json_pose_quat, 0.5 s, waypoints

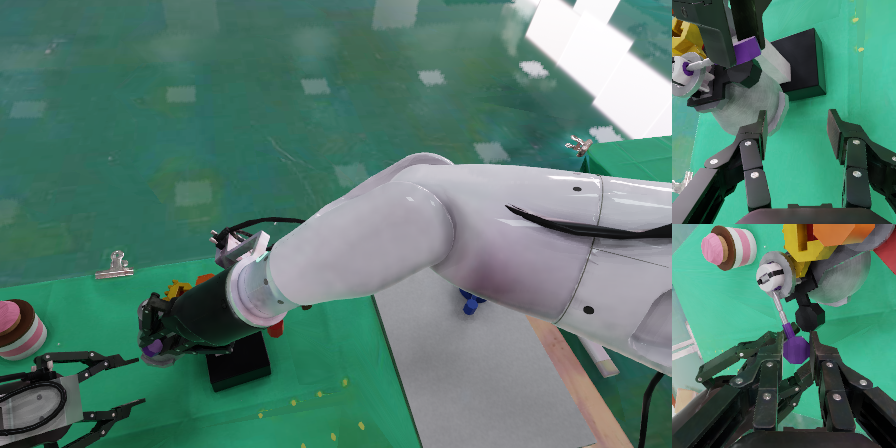R 494 96 233, 24 60 -76, -28 -71 -64, 21. L 471 140 174, 40 -63 -67, -90 -12 -43, 49. Camera 220 -48 763, 63 -19 -75, -20 -98 7
{"right": {"position": [0.494, 0.096, 0.233], "rotation": [0.337, -0.923, 0.177, -0.066], "gripper": 0.021}, "left": {"position": [0.471, 0.140, 0.174], "rotation": [0.078, 0.633, -0.659, 0.399], "gripper": 0.049}}

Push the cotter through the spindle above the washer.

{"right": {"position": [0.506, 0.095, 0.232], "rotation": [0.342, -0.920, 0.181, -0.068], "gripper": 0.017}, "left": {"gripper": 0.050}}
